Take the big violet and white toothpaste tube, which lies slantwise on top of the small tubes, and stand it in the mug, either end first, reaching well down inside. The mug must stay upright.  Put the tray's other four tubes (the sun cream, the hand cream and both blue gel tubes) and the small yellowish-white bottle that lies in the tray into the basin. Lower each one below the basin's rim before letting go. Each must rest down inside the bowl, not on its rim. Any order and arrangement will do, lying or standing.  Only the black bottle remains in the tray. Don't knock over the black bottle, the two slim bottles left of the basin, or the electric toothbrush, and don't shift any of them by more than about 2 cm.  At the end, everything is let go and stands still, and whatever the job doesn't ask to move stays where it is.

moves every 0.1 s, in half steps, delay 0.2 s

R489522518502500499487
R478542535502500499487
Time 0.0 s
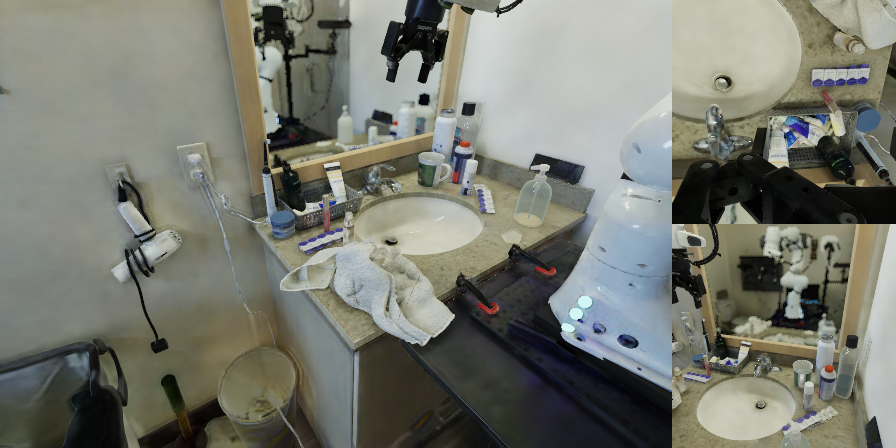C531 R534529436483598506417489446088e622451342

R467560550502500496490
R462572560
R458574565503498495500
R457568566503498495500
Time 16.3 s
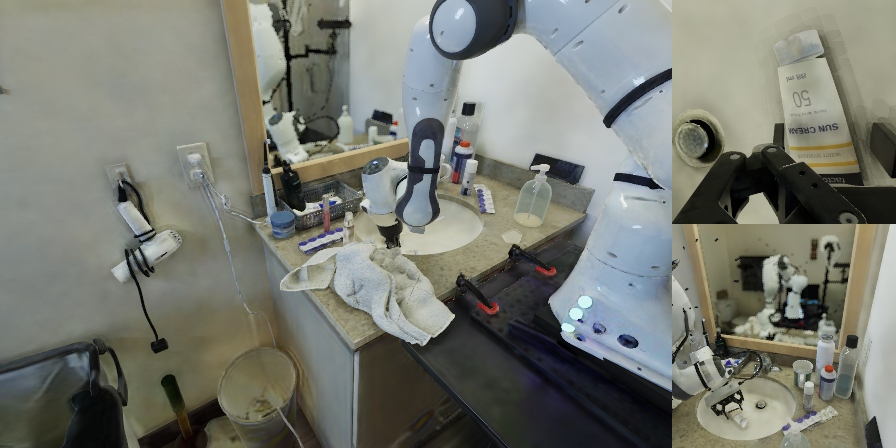C531 R544657457526594521482526405064e558495402

hold
hold
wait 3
R492454494
R485410492498500501500
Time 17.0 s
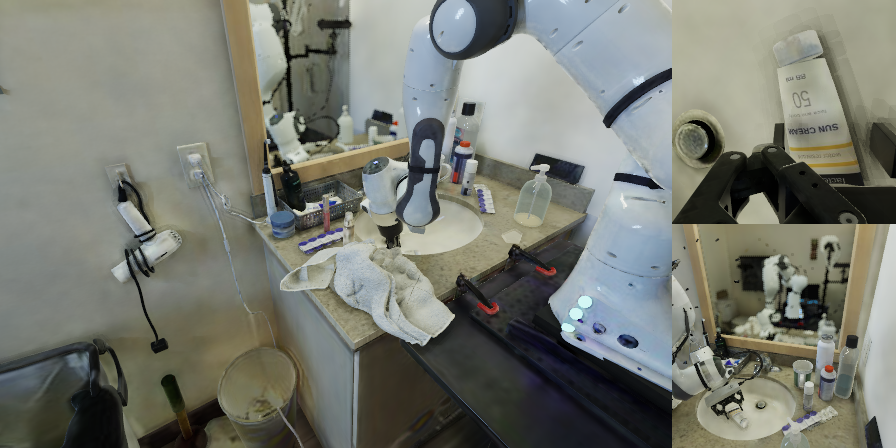C531 R544657457526594521482526405064e559493401

R473372497498506510500
R470346499497510515500
R466338506494514521500
R464342507494516524500
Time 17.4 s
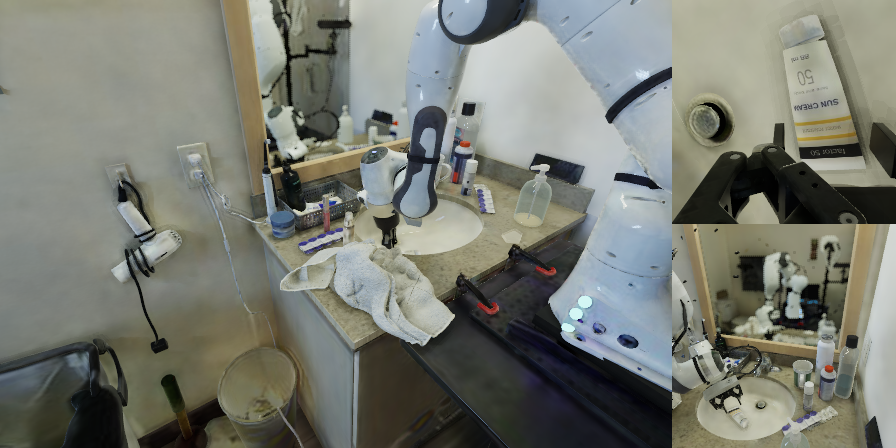C531 R537643459519596521477525406064e565485400

R455356515493516525500
R448370519493516525500
R436386527494514524500
R427398534494514524500
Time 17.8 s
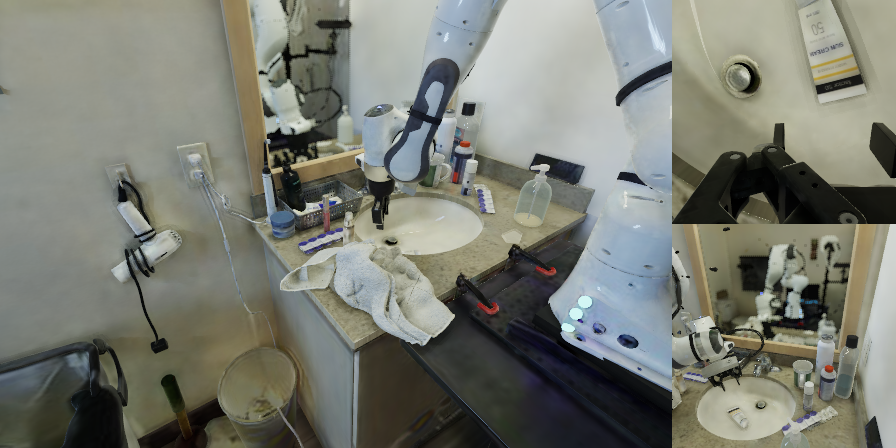C531 R528621464506598519464519409064e576473398

R424422537493512519500
R423442540493510517500
R426460540493508517500
R423478543492508515500
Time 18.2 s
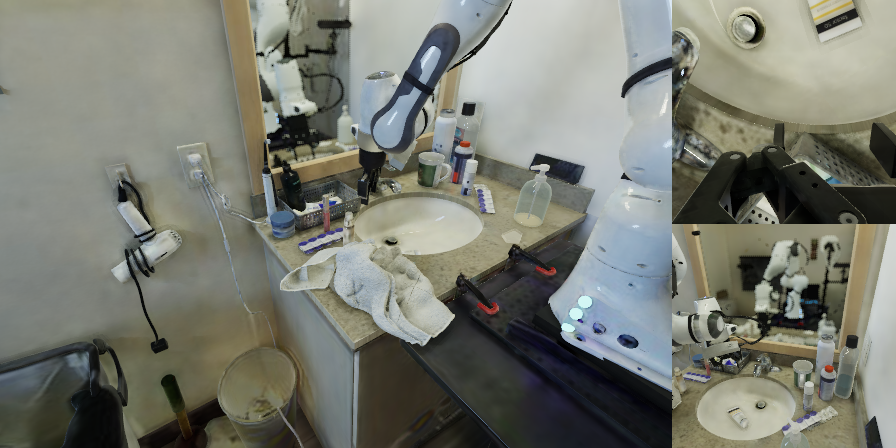C531 R516608471494598518456514411064e581469397

R421496547492508515500
R421510547493508514500
R436520537492504509500
R442524531494504508500
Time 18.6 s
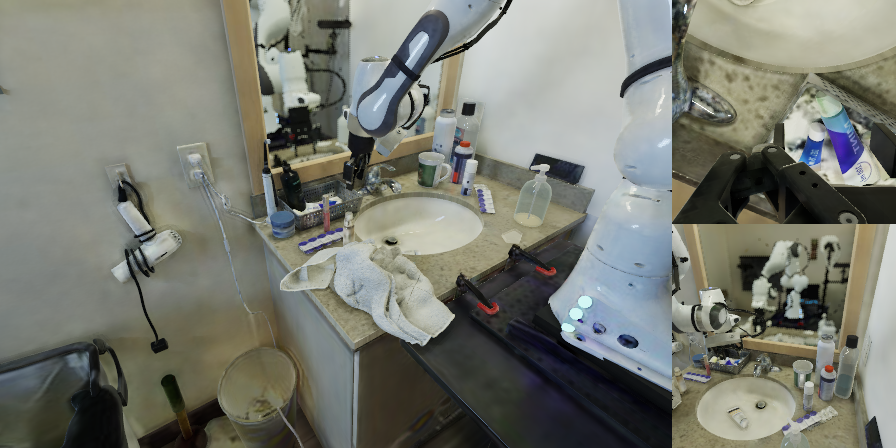C531 R507603478487597518450509414064e581472400

R448524526492502507500
R452522523494502505500
R456520520494502505500
R461520516493500504500
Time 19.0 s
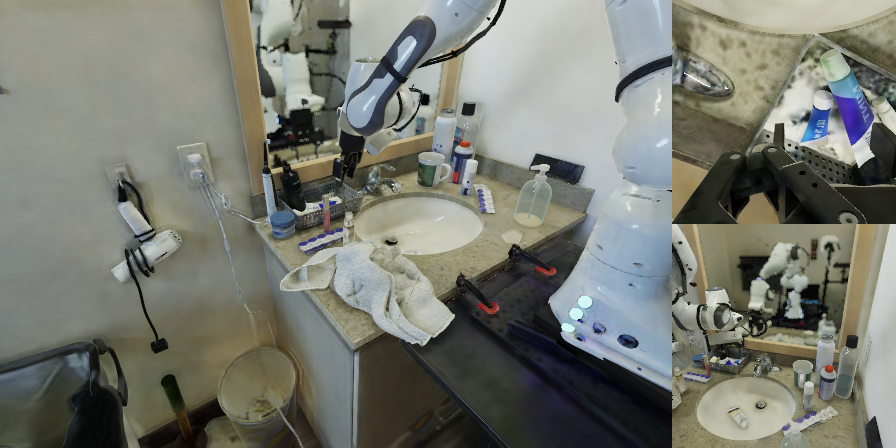C531 R500604483483597518448507415064e579476403

R465518512493500504500
R469518511494500502500
R472518508494500502500
R474518507494500502500
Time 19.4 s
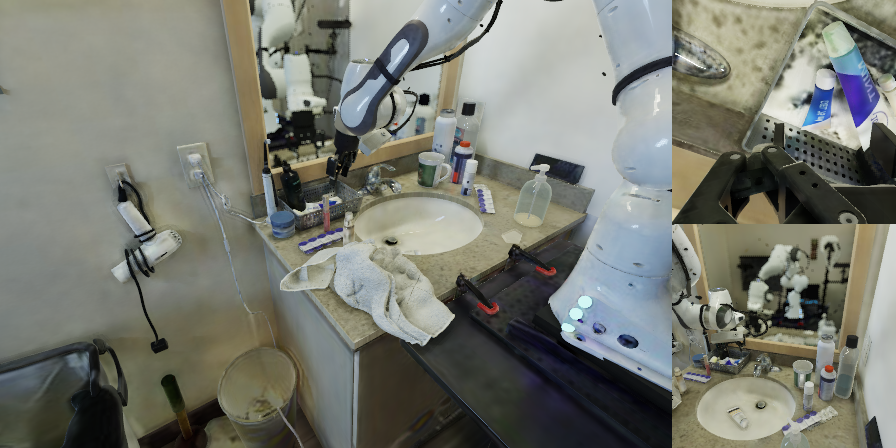C531 R497604485481596518446505416064e578478405

R474518504494500502500
R477518501494498500500
R483518499494498500500
R486518496494498500500
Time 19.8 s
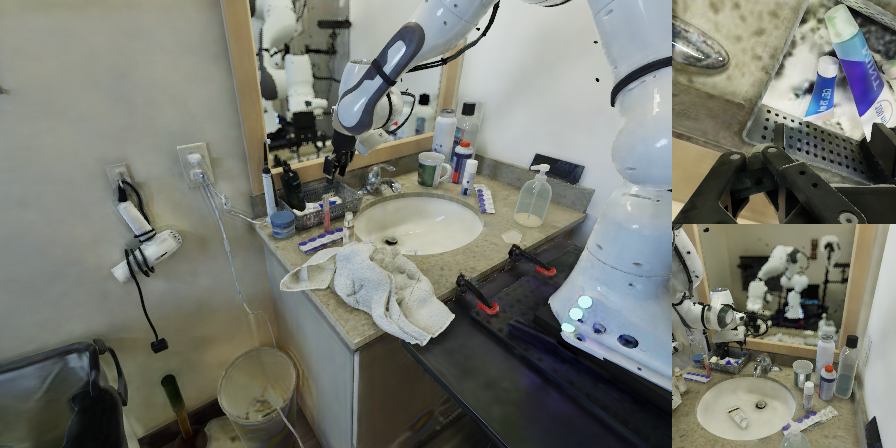C531 R495604487479596518445504416064e578479406

R489518494493498498500
R491516492493498498500
R489516491493498498500
R489514494
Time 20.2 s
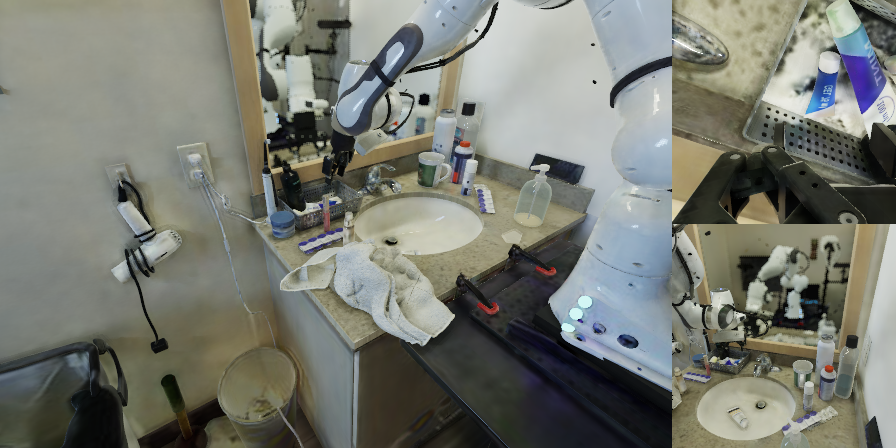C531 R494605487479596517445503416064e577480407

R492510497
R496506498
hold
hold
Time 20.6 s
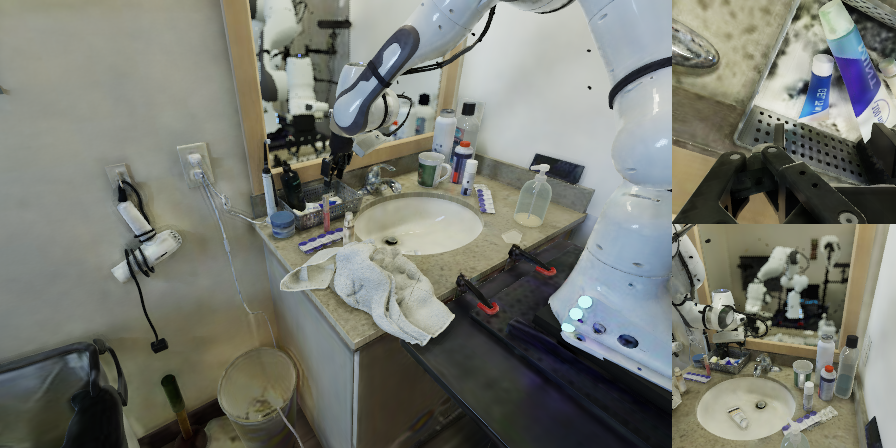C531 R493607486480597515446502416064e576482408

hold
hold
hold
R503498500
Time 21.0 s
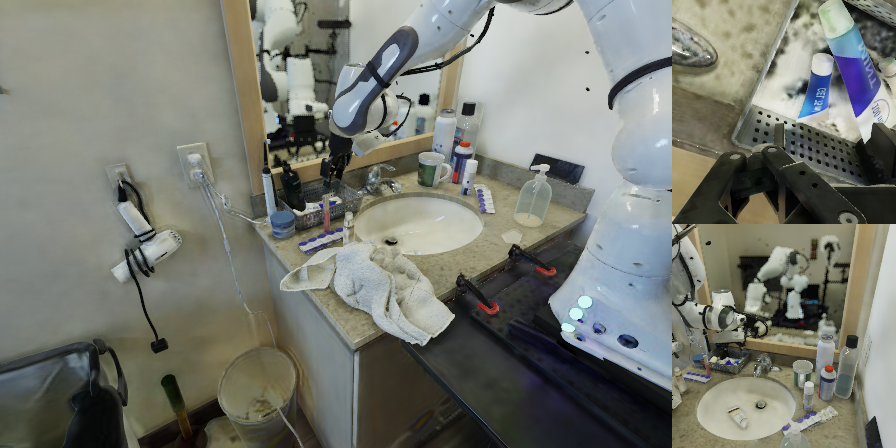C531 R493607486479597515446501416064e576482408

R504498502
R504498502
R504498502
R504498502
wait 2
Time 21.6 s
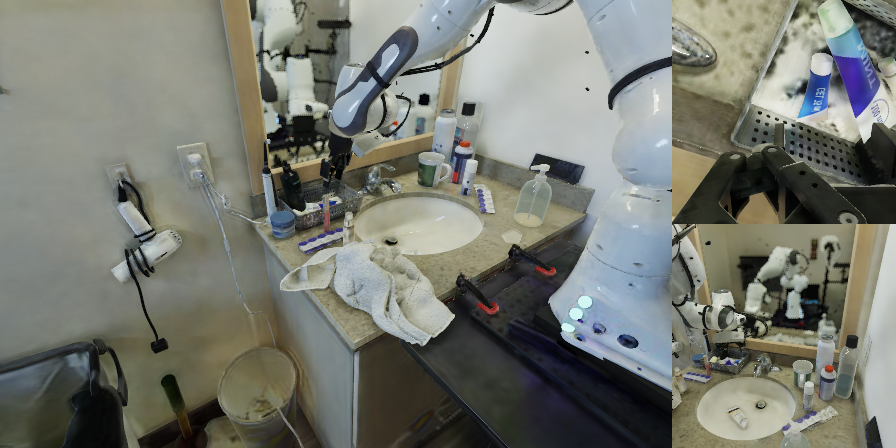C531 R493607487480597515446502416064e576482408

hold
hold
R494526502500500500479
R490550506501498502479
R487566509500498503482
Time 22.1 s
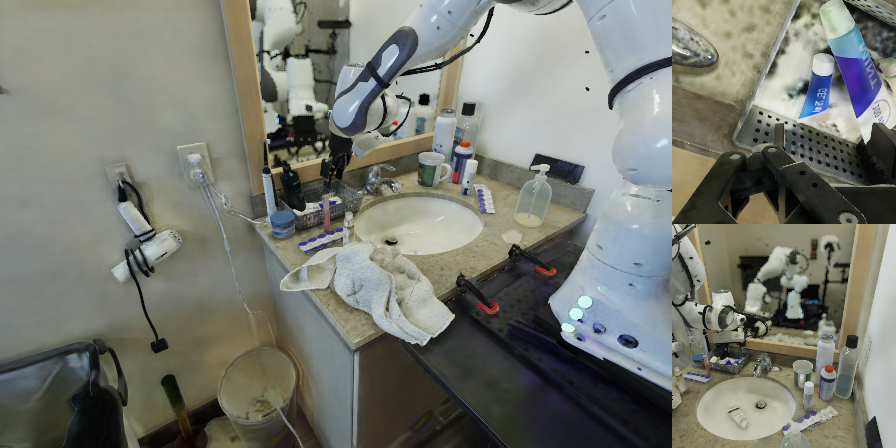C531 R493607487480597515446502416061e576483408

R481574514500498503493
R479572521
R477564522
R477548522504498505500
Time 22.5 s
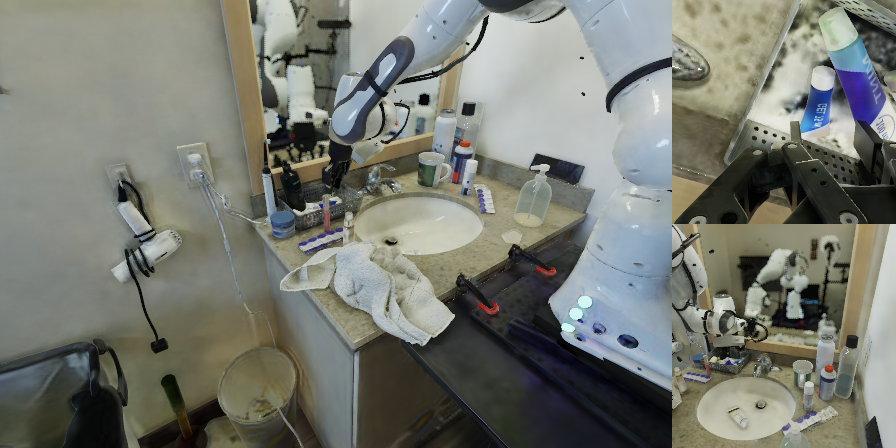C531 R493616486481597513446501416043e574487410

R479540518504498505500
R482534519504498505500
R483532517505500503500
R485532516505500503500
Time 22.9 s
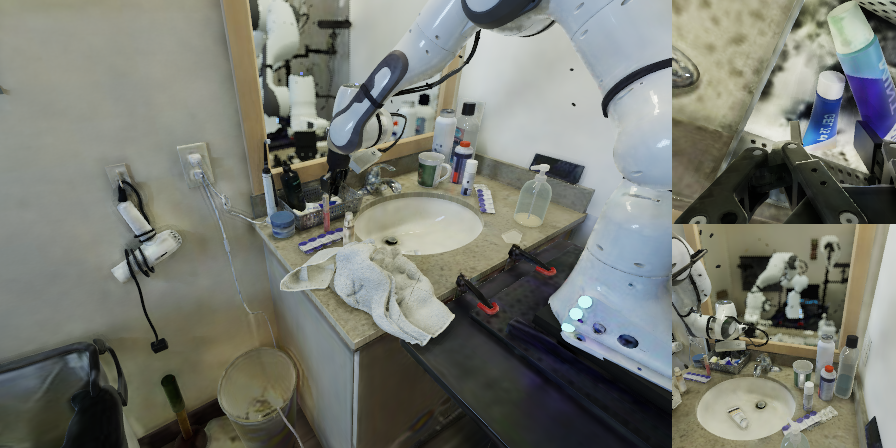C531 R491620487481597513447500415043e572491412

R483532514
R483532514
R486528515
R488524513
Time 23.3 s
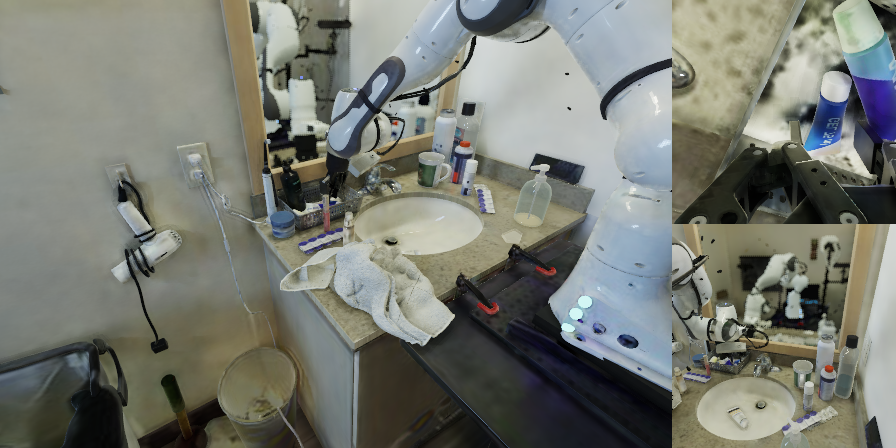C531 R491623488481597513447501415043e571493413

R489520509
R489516509
R491514508
R491514508
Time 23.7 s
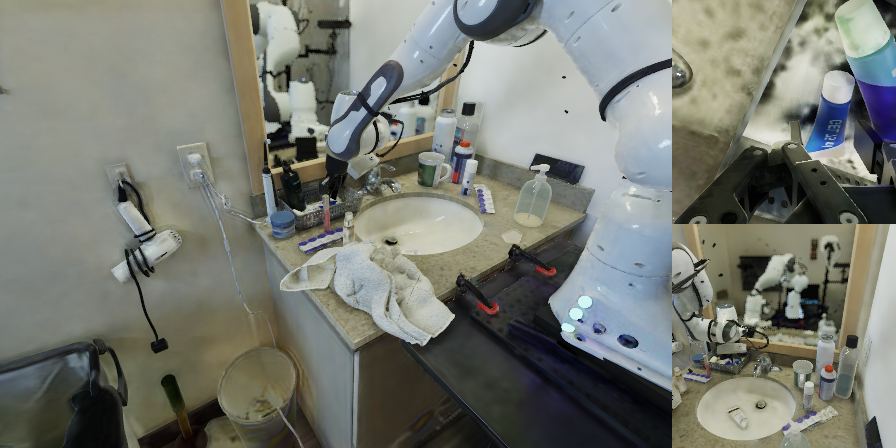C531 R490624488480597514447501415043e570495413

R492512507
R495510507
R498504504
R500500503
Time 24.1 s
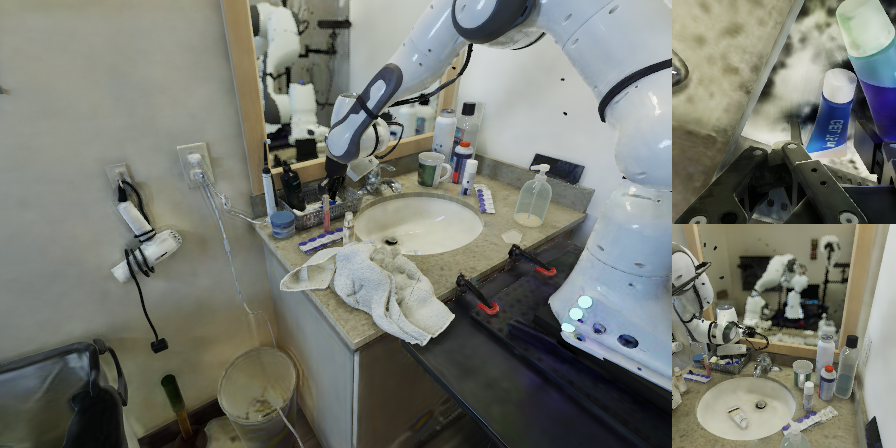C531 R489626489479597515447501415043e570496414

hold
hold
hold
hold
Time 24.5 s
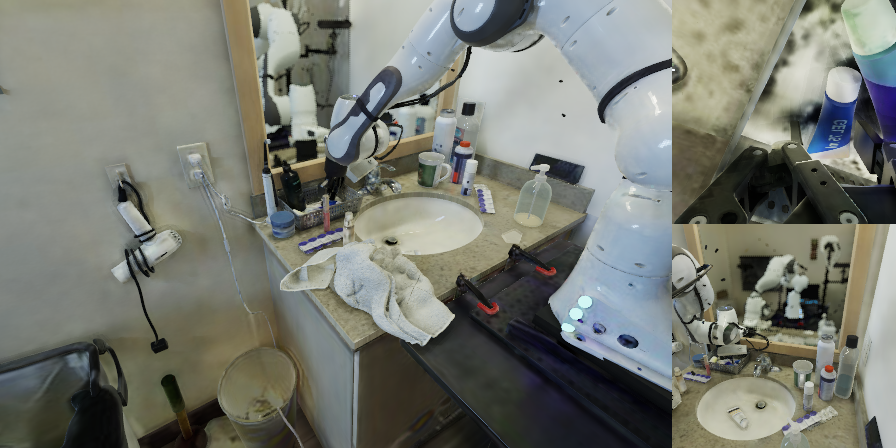C531 R489626490479597515447502415043e570496414

hold
R502498499498500501460
R502498499498500501460
R502498499498500501461
R502498499498500501468
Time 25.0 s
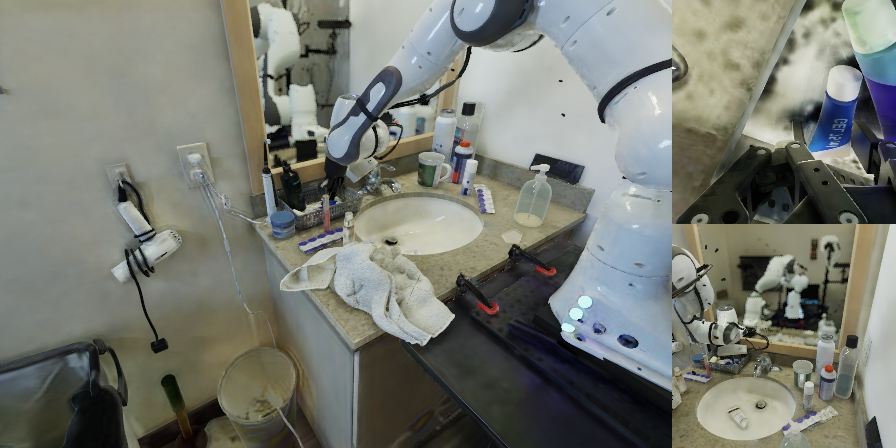C531 R489626490479597515447502415032e570496414

R500498497498500501469
R499498496498500501469
R499498496
R499500496
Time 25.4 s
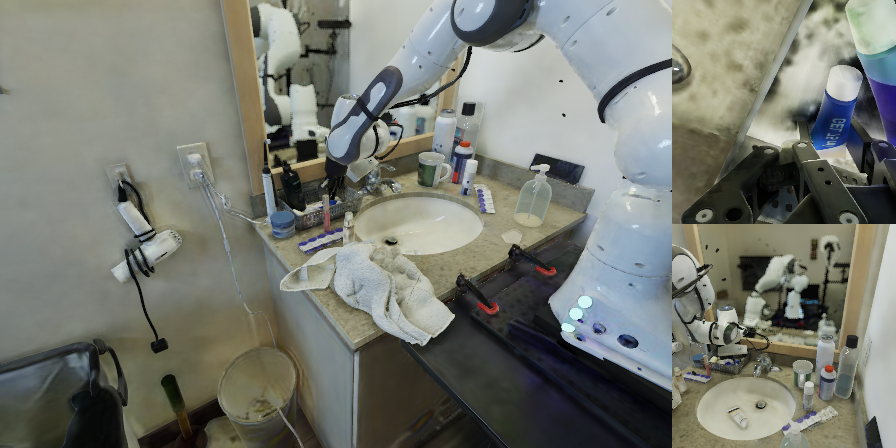C531 R489626490479597515447502415032e570496414

R502500496
hold
R508478493
R513456491
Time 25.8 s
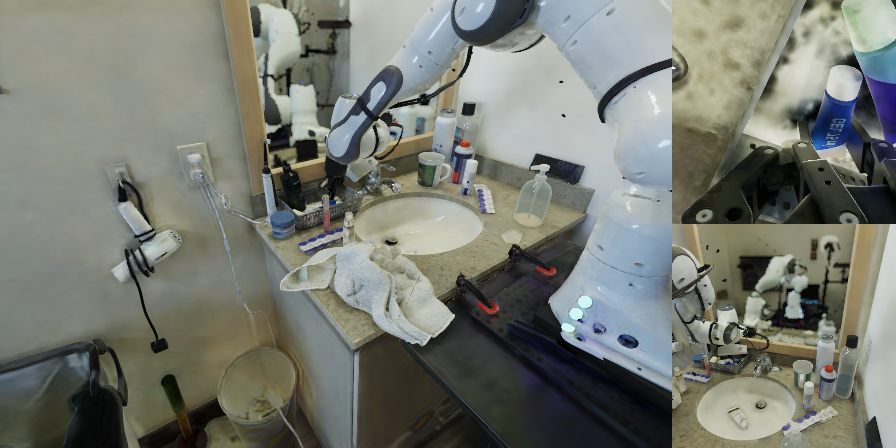C531 R489626490478596515447501415032e571495414

R521426487
R528400484
R537380479
R543372473
R537404473498498494490
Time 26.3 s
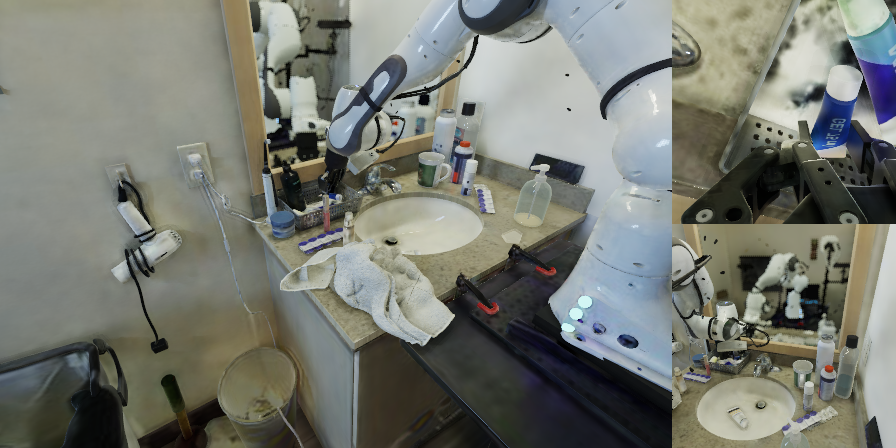C531 R490613490477596516446501416032e574489411

R530442474496498495490
R522474476
R516494481
R511500485
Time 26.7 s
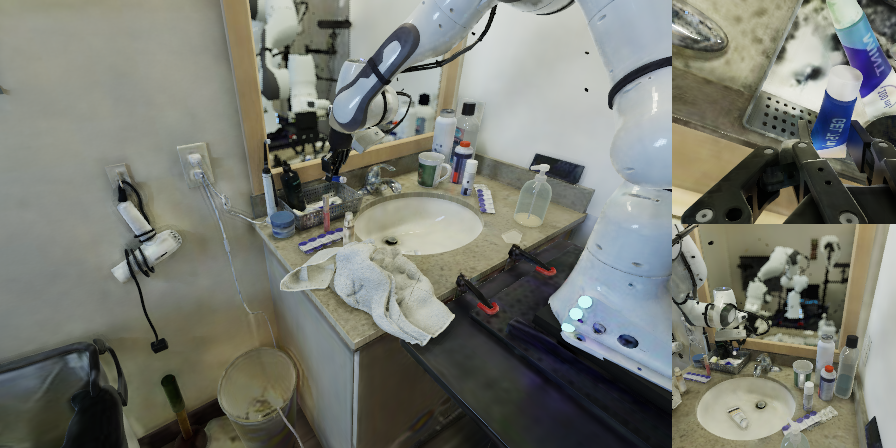C531 R493604489478596516447502415032e577481408

R509498489
R506494492
R505492493
R502492496
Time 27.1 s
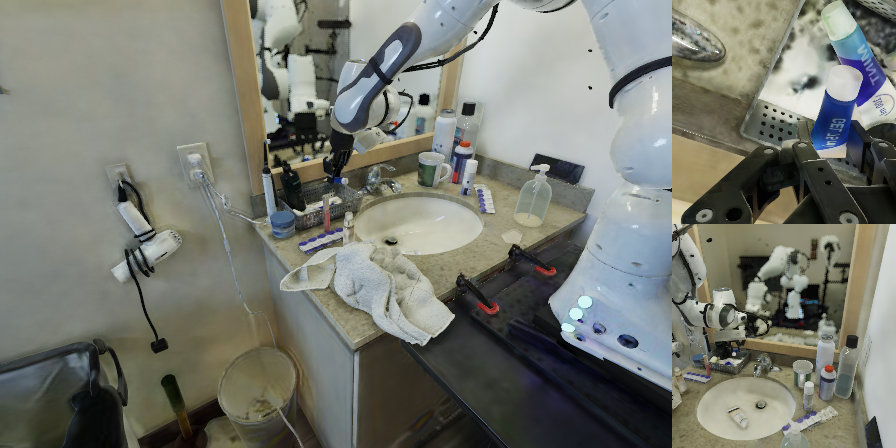C531 R494605487479597515446501416032e578481408

R502494499
hold
hold
hold
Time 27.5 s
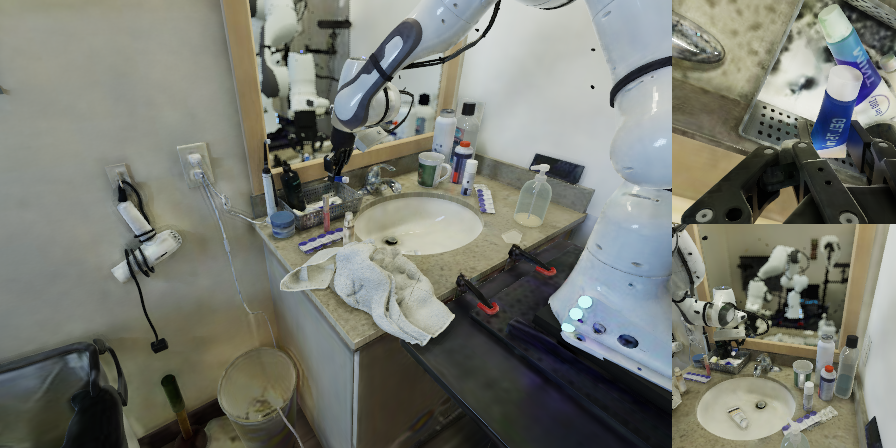C531 R494603487479597514447501415032e578480407

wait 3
R526494491500500497490
R554488480
R579480472500498494490
R592476466
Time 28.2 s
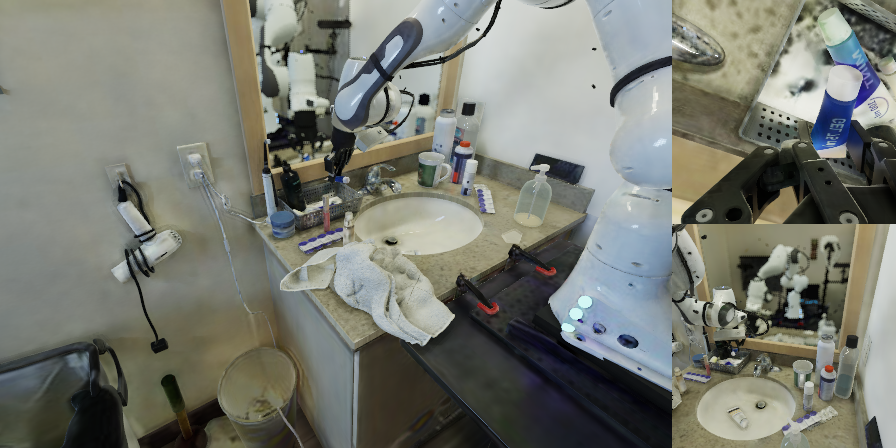C531 R498604486480597514447501415032e580477406

R596474462502498496490
R594474459502498496490
R594484459502496496490
R592494460502496496490
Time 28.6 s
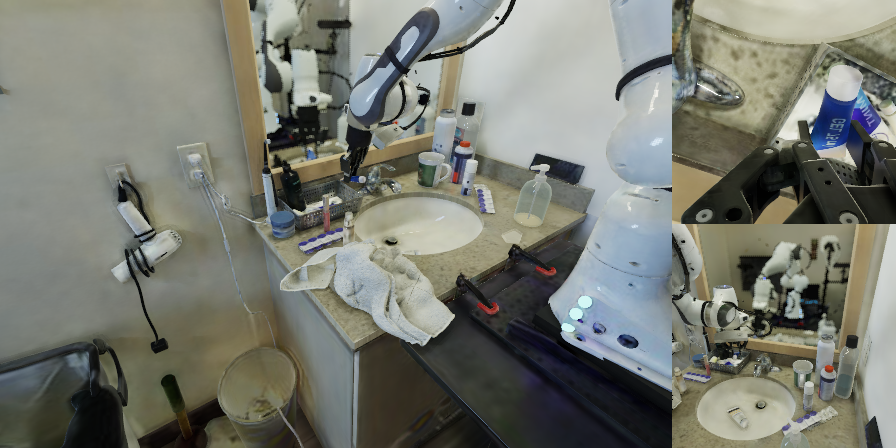C531 R510602482483598512448502414032e585472403

R591502461502496496490
R589510465502496496490
R586516468502496496490
R584518472502496496490
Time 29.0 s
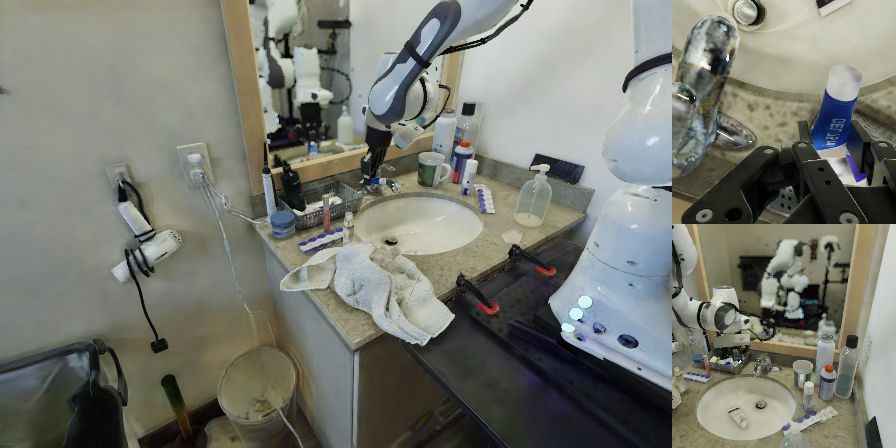C531 R527603476488599510450503413032e590466398

R583524476502496496490
R581528480503496495490
R582530485503496495490
R580536489505496493490
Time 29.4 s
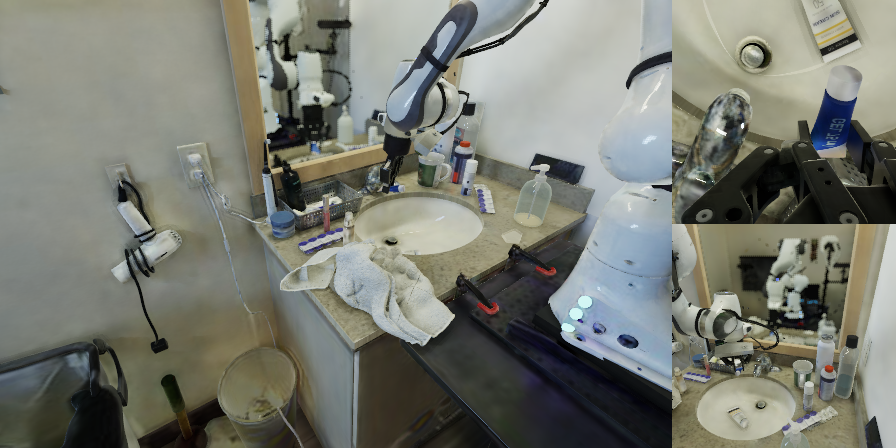C531 R538607471490599508452503412032e593465397

R578542496505494493490
R577546500505494493490
R572554507506494495490
R567564513506494495490
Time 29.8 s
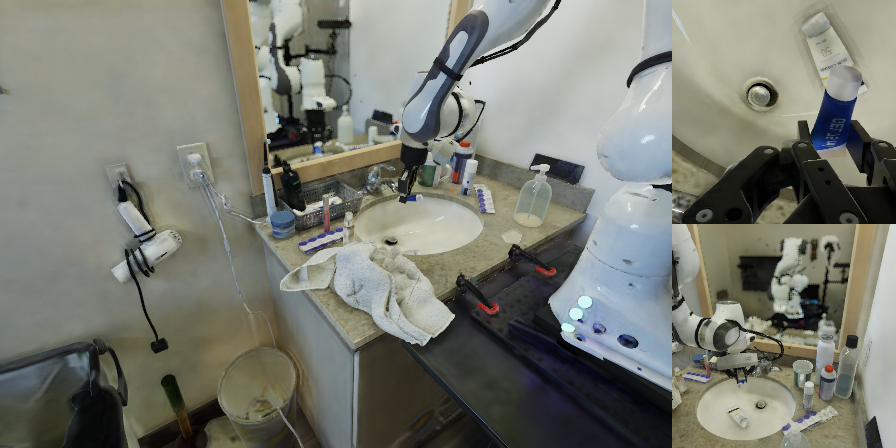C531 R551614468494600507453503412032e595465398

R561574516505494493490
R554584522503494495490
R547590530503494495490
R541592536505494496490
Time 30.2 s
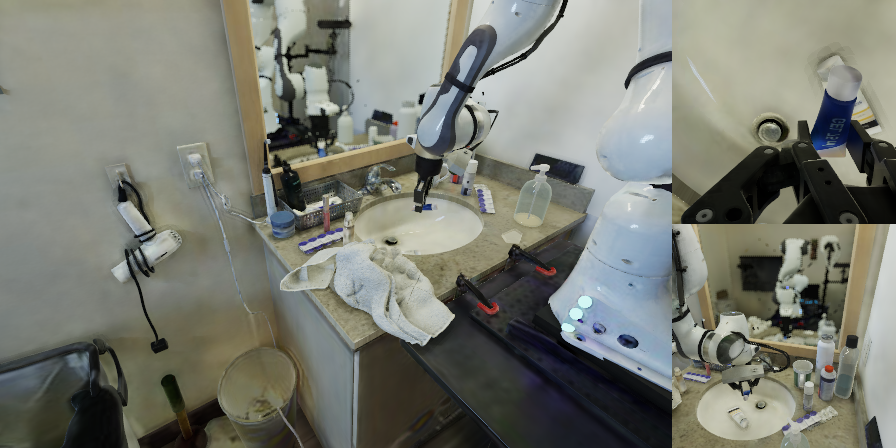C531 R563624467498600506455505411032e596468403

R539596543505494496490
R538598547505494496490
R535600549505494496490
R528602547505494496490
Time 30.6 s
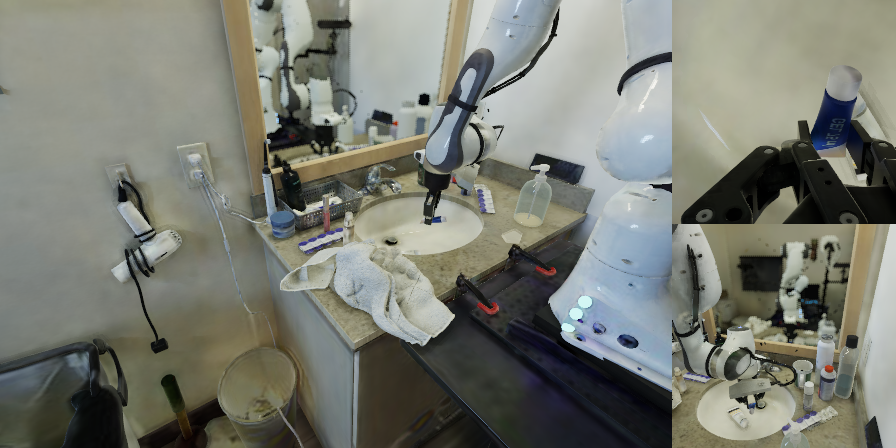C531 R571635468501600505456505410032e595476411

R520598544506494498490
R513590539506496498490
R506572534504496499490
R499562533506496500490
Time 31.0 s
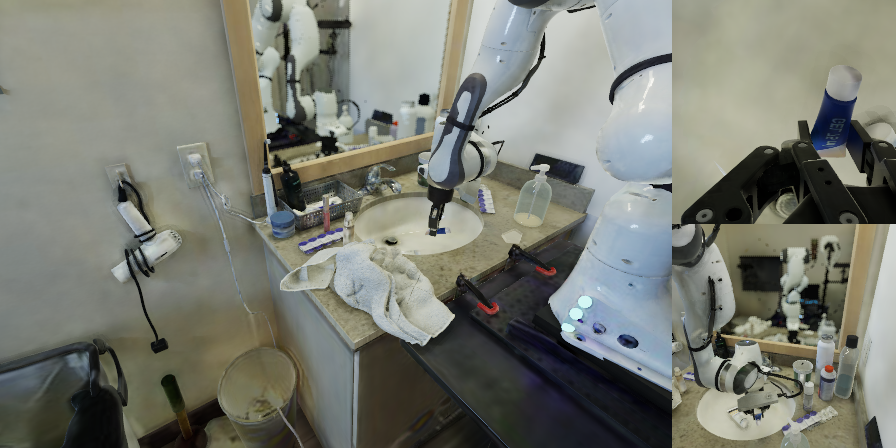C531 R576647470502600505457505410032e593484418

R495552531506496500490
R495548528506496500490
R495544525506496500490
R495540525507496499490
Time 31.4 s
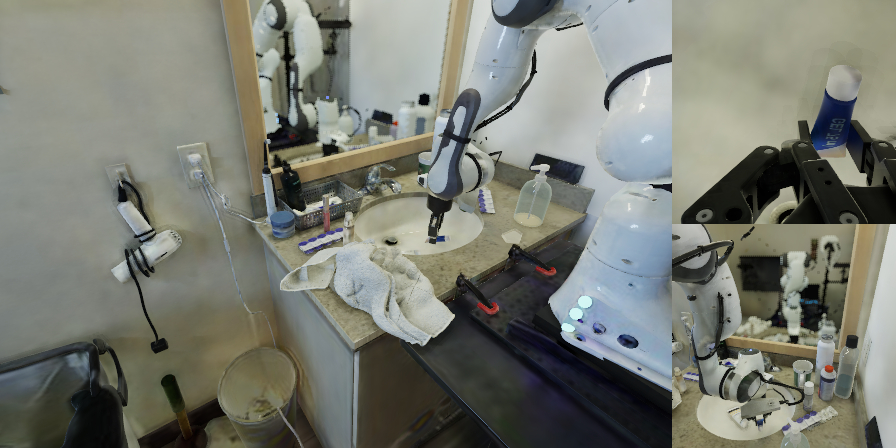C531 R576653471503600504457505410032e592489421

R497538524507496499490
R497536524507496499490
R496536522507496499490
R493530522507496499490
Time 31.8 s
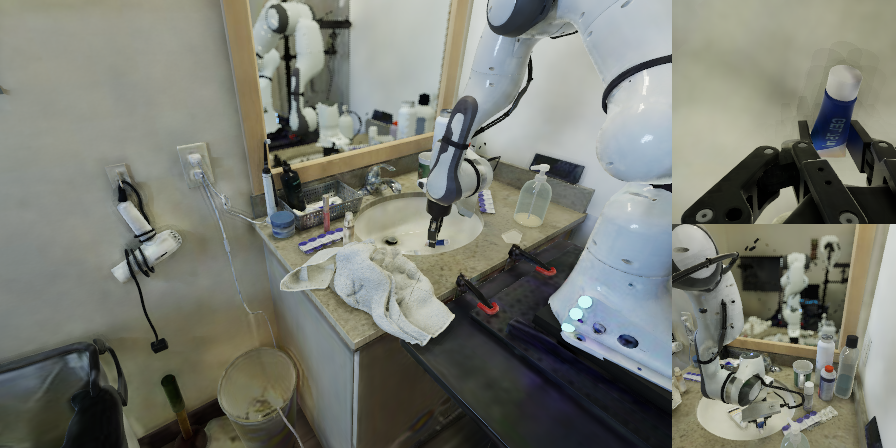C531 R576656472502600505457505410032e592492423

R493526522507496499490
R493520522507496499490
R493516522507496499490
R494514521506496500490
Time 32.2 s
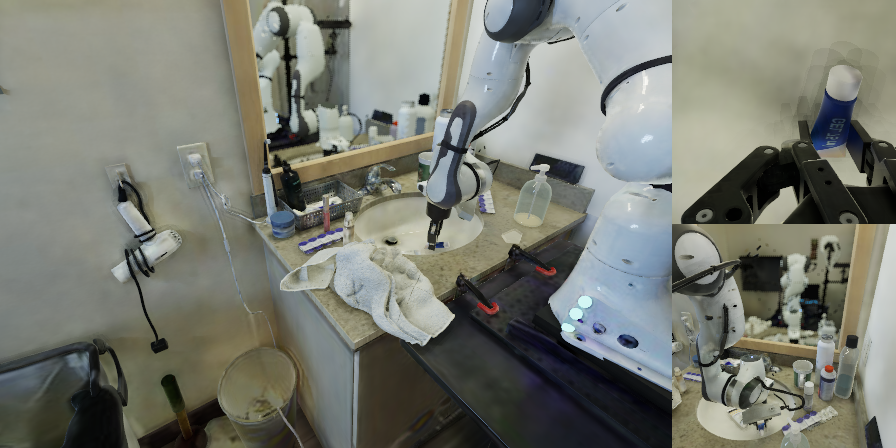C531 R576658472502600505457505410032e591494424

R494514521506496500490
R495514515
R496512511
R497508505
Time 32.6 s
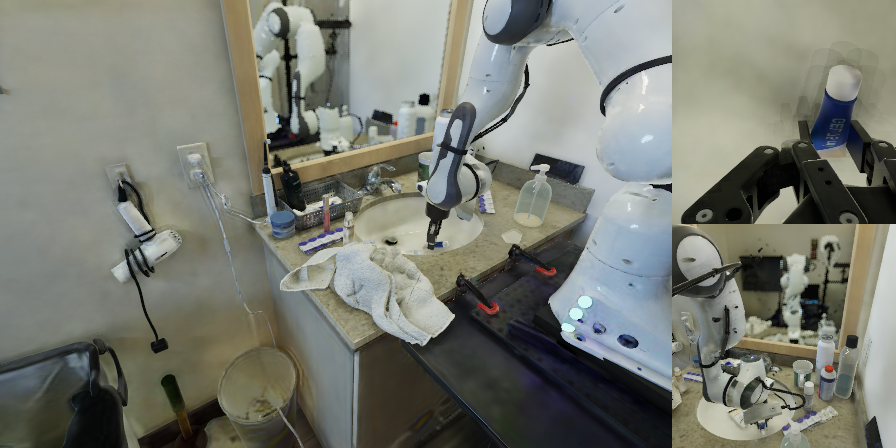C531 R576659474502600507459507409032e591495424

hold
hold
R499496498
R502496499
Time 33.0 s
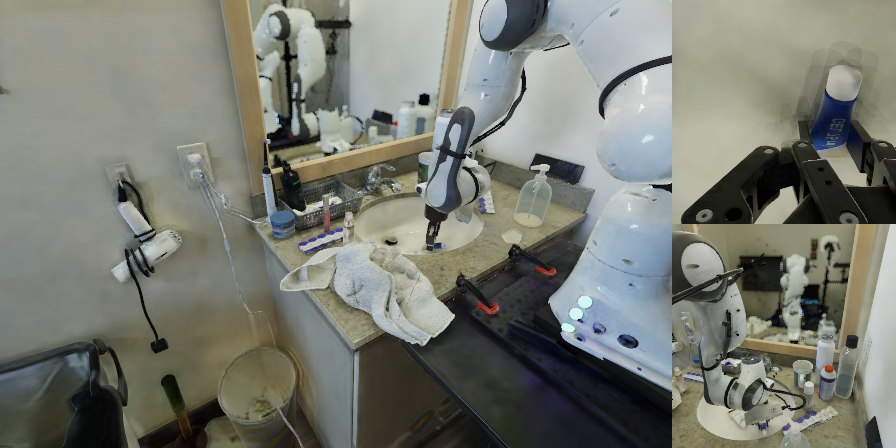C531 R575661475502600507459508409032e590497425

R502496496
R502496496
R500496497
R500496497
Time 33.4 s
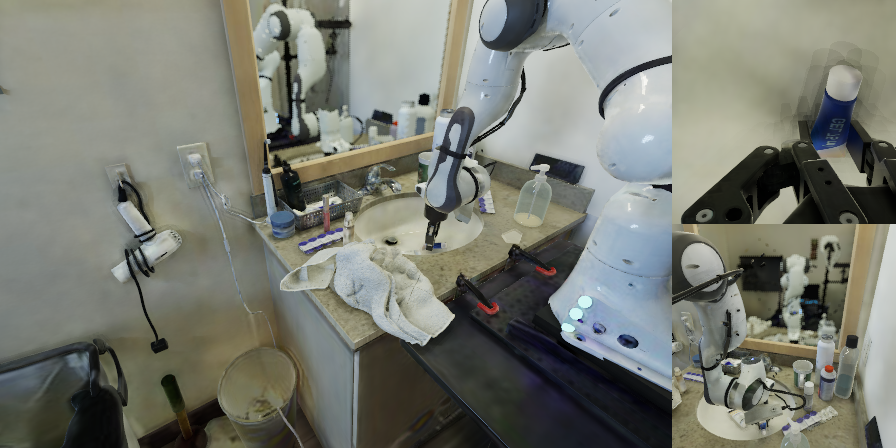C531 R575661475502600508459508409032e590497425

R500496497
R500496497
R500496497499500498521
R500496497499500498521
R500496497499500498521
R503496497499500498513
R503496497
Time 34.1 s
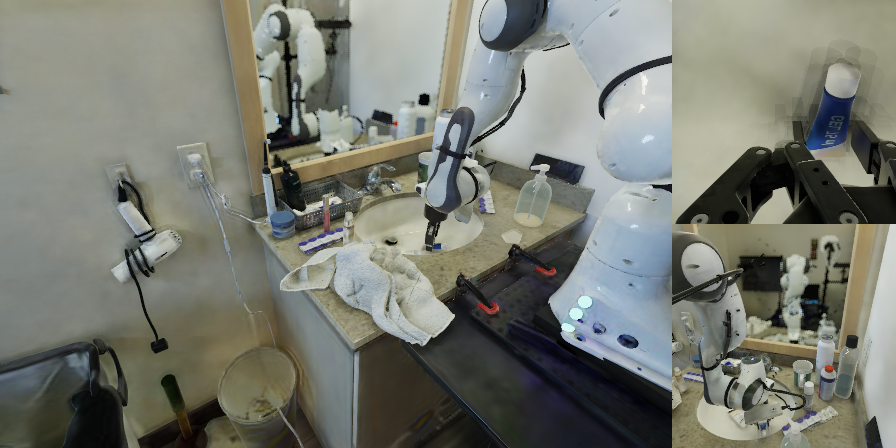C531 R575661475502600508459508409051e590497425

R503496497
R503496497
R502498496
R502498496
hold
